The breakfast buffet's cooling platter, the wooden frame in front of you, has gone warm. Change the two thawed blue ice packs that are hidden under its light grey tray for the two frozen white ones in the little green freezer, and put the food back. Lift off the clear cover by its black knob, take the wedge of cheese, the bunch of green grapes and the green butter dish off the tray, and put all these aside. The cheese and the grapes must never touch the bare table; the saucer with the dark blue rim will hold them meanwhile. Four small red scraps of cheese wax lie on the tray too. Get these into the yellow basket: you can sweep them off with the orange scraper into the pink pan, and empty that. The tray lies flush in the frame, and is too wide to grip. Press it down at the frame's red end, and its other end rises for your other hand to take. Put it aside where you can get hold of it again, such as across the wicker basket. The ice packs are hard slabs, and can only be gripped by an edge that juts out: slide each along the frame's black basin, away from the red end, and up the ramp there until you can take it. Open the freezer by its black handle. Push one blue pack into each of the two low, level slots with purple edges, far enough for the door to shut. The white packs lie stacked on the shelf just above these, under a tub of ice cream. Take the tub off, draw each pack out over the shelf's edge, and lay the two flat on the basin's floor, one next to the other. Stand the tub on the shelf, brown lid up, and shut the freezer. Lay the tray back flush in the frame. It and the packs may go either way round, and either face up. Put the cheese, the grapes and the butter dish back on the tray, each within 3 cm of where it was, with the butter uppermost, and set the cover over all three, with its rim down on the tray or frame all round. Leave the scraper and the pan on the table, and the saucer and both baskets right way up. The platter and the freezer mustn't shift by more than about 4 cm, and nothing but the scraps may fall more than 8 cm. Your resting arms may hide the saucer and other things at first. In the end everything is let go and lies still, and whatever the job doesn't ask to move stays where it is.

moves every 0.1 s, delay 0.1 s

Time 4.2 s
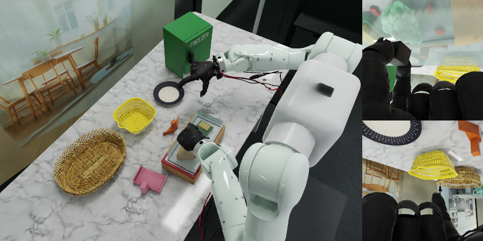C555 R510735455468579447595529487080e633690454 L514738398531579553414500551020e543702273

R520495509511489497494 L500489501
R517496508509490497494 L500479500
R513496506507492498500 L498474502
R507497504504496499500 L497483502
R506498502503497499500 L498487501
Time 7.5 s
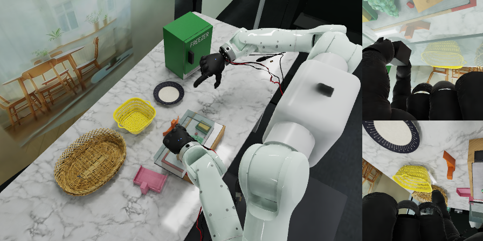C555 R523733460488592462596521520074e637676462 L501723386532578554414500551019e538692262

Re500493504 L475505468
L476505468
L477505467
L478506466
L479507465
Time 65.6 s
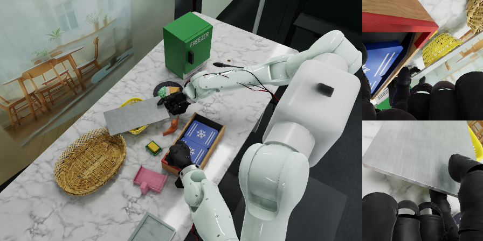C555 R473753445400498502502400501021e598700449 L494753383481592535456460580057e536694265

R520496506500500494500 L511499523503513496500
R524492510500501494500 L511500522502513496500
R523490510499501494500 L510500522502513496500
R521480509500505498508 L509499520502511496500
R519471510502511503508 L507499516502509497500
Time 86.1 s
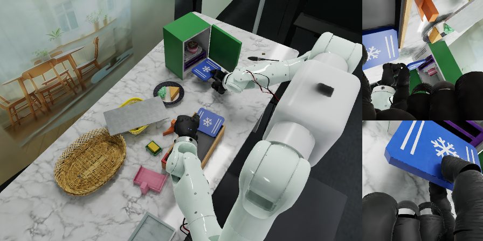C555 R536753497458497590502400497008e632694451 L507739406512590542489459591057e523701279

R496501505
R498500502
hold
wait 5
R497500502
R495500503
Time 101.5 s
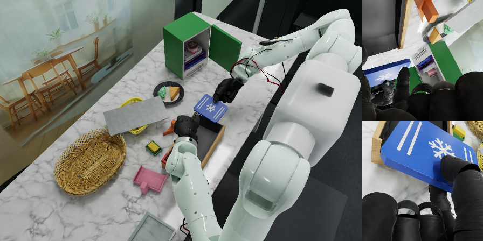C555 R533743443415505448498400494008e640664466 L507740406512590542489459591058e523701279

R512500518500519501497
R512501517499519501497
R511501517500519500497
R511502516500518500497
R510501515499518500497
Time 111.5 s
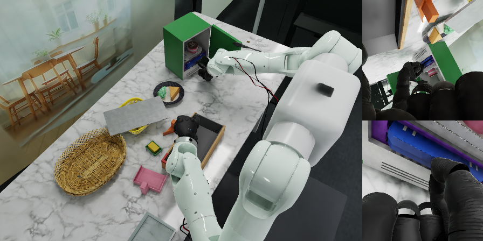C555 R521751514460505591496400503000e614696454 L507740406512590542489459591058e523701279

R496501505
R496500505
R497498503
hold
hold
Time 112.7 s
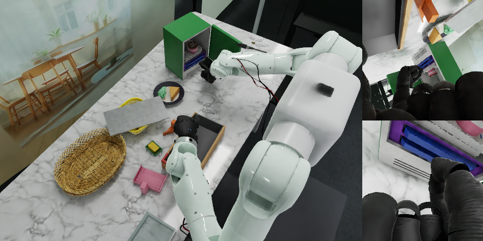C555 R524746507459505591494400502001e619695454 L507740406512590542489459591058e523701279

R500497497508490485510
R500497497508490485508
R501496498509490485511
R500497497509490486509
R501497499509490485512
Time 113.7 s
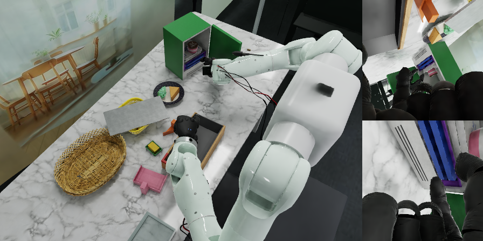C555 R525743505433508574450421463034e616691459 L507740406512590542489459591058e523701279

R501496499509491485512
R502499497508492485509e507536462
R509506497505494485512
R506501500507492485509
R501497499508491485512
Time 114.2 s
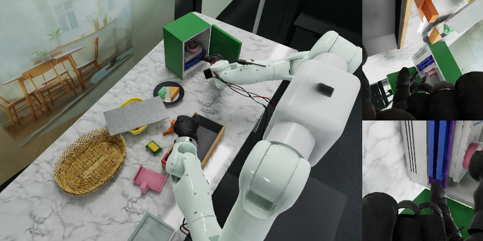C555 R525740505424516563440445442052e618698451 L507740406512590542489459591058e523701279

R501498499508491485509e503502497
R502498498508491485512
R501498498508491485509
R501497499509490485511
R500496500509490485508e506502496
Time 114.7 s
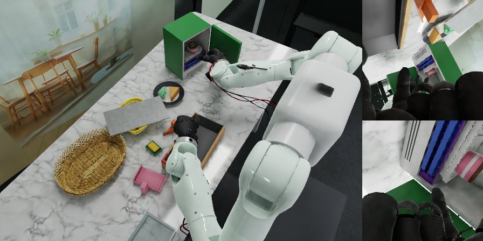C555 R526739505421529554440472425070e619698451 L507740406512590542489459591058e523701279

R500496500508490485511e507504494
R502499498507492486509
R502497500508491486512
R501497499508490485509
R501497500505494491500e504497502
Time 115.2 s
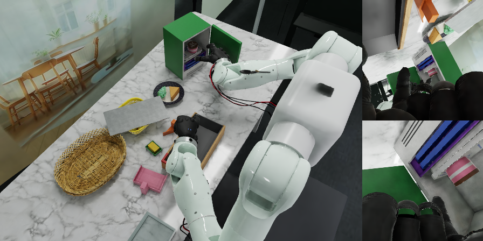C555 R526737505422542545450500413088e621696452 L507740406512590542489459591058e523701279

R500499499502498498500e502502497
R501502499
hold
hold
R492503512
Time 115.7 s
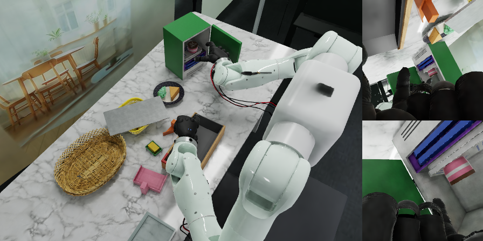C555 R526736505422544544453505412090e621695453 L507740406512590542489459591058e523701279

R484505524499500499500
R486502523
R486500522
R483502523
R482500526
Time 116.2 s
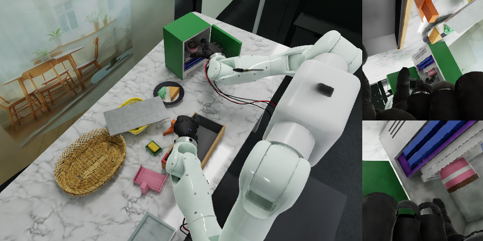C555 R519738515422546543454505412090e615695455 L507740406512590542489459591058e523701279

R482499526
R489498516500501500460
R496498506500501500460
R500501500500500500461
R500501499500500500481
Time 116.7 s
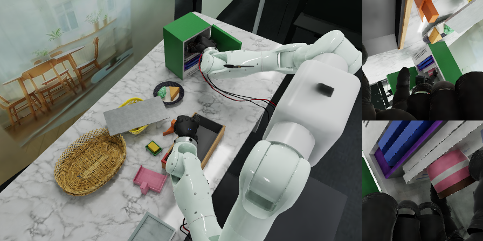C555 R514737522422545544453505412049e607693457 L507740406512590542489459591058e523701279

R500501499500500499484
R501501500500500499484
R501501500500500500484
R506497491
R511493483
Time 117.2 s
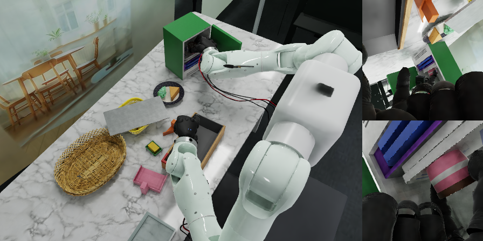C555 R514737522423545544453505412048e608694457 L507740406512590542489459591058e523701279

R515494476
R516497474
R515501476
R509500487
R507500490e509506492
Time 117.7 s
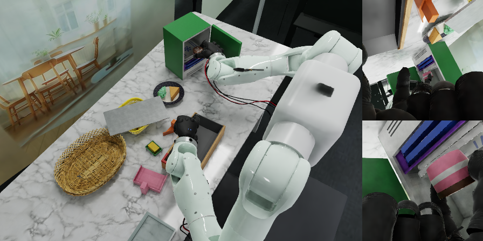C555 R520736511423545544453505412048e616695454 L507740406512590542489459591058e523701279

R508498490e510507491
R508501487
R506500490
R505500492
R504500493
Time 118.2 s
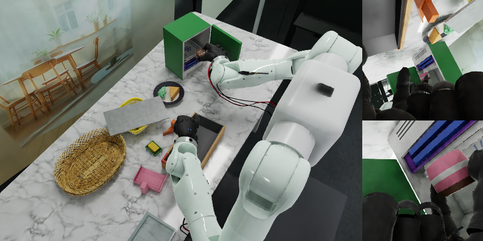C555 R523735506423545544453505412048e620697451 L507740406512590542489459591058e523701279

R504500494
R504499494
R504499494e506506490
R503499496e505506491
R502502498
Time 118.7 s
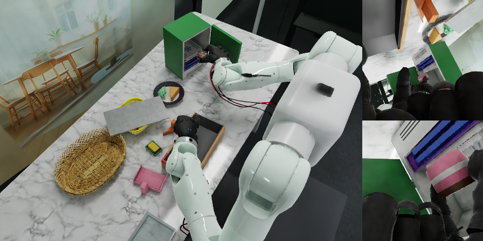C555 R525735503423545544453506412048e622698450 L507740406512590542489459591058e523701279

hold
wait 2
R499476498500495500490
R497452496500489500490
R496437497501487501490
R497438495501487501490
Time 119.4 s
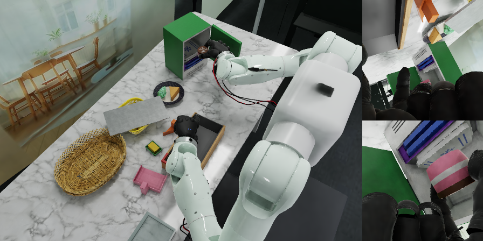C555 R525724502419546536462504408048e627693453 L507740406512590542489459591058e523701279

R494439498501487501490
R491440502502487501490
R484461514502492501490
R478484524
R480498524
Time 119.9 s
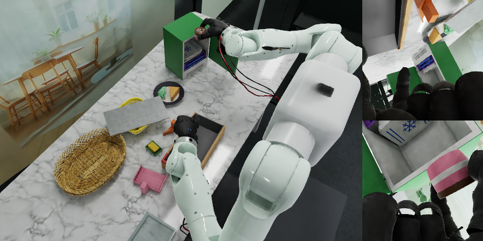C555 R519700504413545520480505402048e632677464 L507740406512590542489459591058e523701279

R482499520e481494509
R484500517e483493509
R487500516
R489500513
R491501510
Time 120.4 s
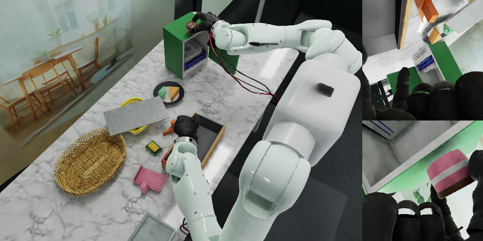C555 R511701513413545520480505402048e624675468 L507740406512590542489459591058e523701279

R493500507
R496500505e494493505
R497503503e496492505
R498504504
R498506504
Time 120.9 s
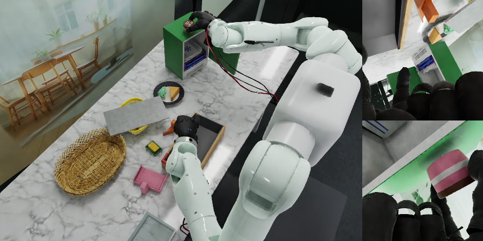C555 R508702516413545520480505402048e621674469 L507740406512590542489459591058e523701279

R498506503
R499505502
R499502501
Re498495502
Re499495502
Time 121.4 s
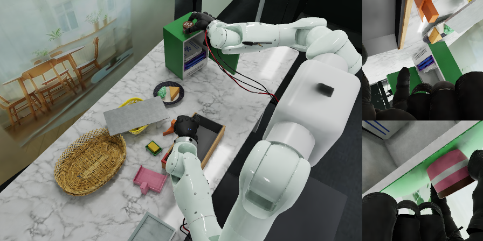C555 R507704517413545520480504402048e620674469 L507740406512590542489459591058e523701279

hold
hold
hold
hold
hold
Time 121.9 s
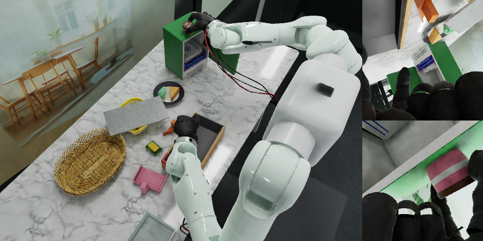C555 R507704517413545520480505402048e619673470 L507740406512590542489459591058e523701279

hold
R500500500500500500540
R500500500500500500540
R500500500500500500530
R501501500500500500511
R500501500500500500505
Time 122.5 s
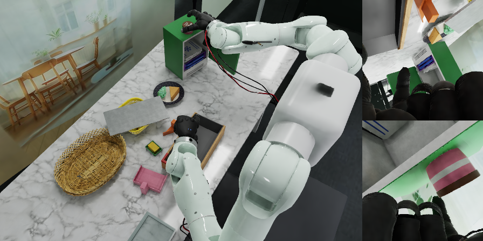C555 R507703517413545520480505402087e620673470 L507740406512590542489459591058e523701279

R500501499
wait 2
R508498487
R517495475
R521496471
R522500470
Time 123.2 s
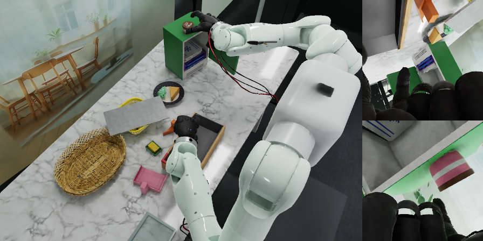C555 R512702511413545521479505402089e623672469 L507740406512590542489459591058e523701279

R524502470
R516501479e512490500
R512507483496502502500e508493500
R513512483492504504500
R510515485487505506500
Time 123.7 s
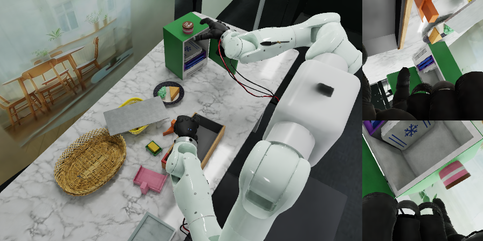C555 R521704500413544521477500403089e631670468 L507740406512590542489459591058e523701279

R507513492484506508500
R503513496484507508500
R502515497484507508500
R501517498484507509500
R501518499484507508500
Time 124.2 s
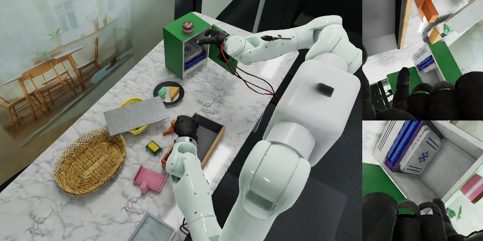C555 R524712496409537520468469411090e633671467 L507740406512590542489459591058e523701279

R500519499484508507500
R500518499485509508500
R499517499485510508500
R499518500485511507500
R498518501485512507500
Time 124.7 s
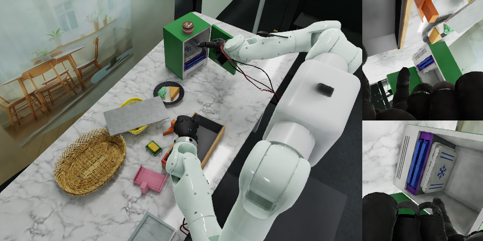C555 R524721496408531525461441429090e632675465 L507740406512590542489459591058e523701279

R498519501485512506500
R498518501486511506500
R498517501486512507500
R498517501485512507500
R497516501485511507500
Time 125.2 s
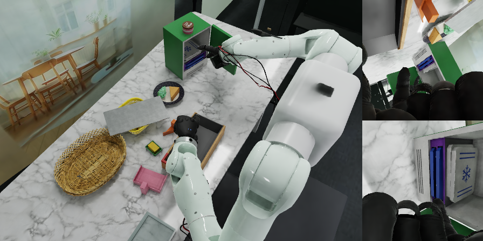C555 R523731496411528536457420457090e629682462 L507740406512590542489459591058e523701279

R497514502486512506500
R497513502486514504500
R496512502486514503500
R495510502486513504500
R495509503486514504500
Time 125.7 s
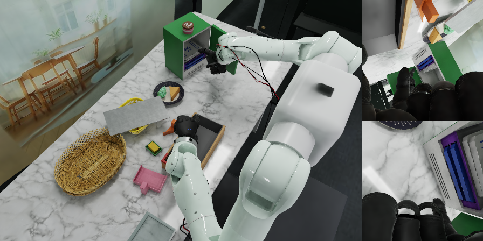C555 R522738496419533548458410490090e624688459 L507740406512590542489459591058e523701279

R496508503486514504500e489501502
R495507503486513504500e490497505
R496507506487513503500
R494508506487513503500
R491507507488512503500
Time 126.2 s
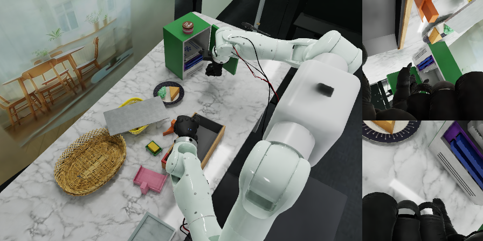C555 R520743497429542557465409524090e618690459 L507740406512590542489459591058e523701279

R486506515494507502500e482493508
R482505519498502501500e480489511
R486503520
R490502510
R491502507
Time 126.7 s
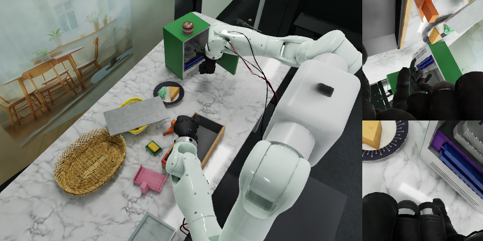C555 R514746503433546559469411534090e610688461 L507740406512590542489459591058e523701279

R491503508e490493505
R491503508e491491507
R494502508
R495502507
R495502504
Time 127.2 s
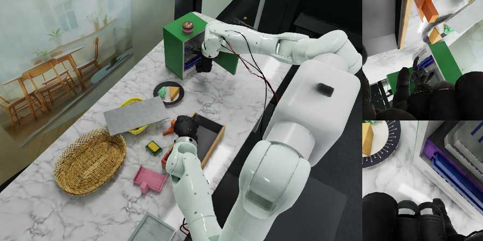C555 R511747507433546559469411534090e605686463 L507740406512590542489459591058e523701279

R497504501
R498506500e499495503
R499507499e500494504
R501503502
hold
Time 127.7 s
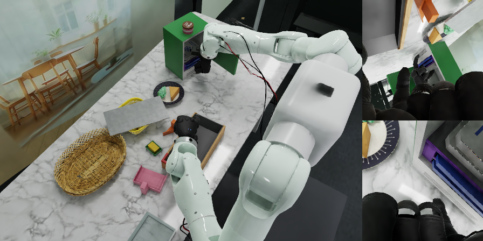C555 R510750508433546558469411534090e604685464 L507740406512590542489459591058e523701279

hold
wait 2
R500502500
R500503500
R500504499
R500505498
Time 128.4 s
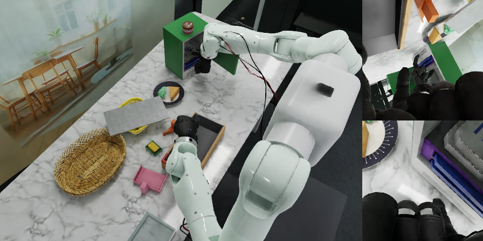C555 R510750508433545559470411534090e604685464 L507740406512590542489459591058e523701279

R500505498
R501506498
R500504498e501496503
R501504498e501496503
R500500500500500500500
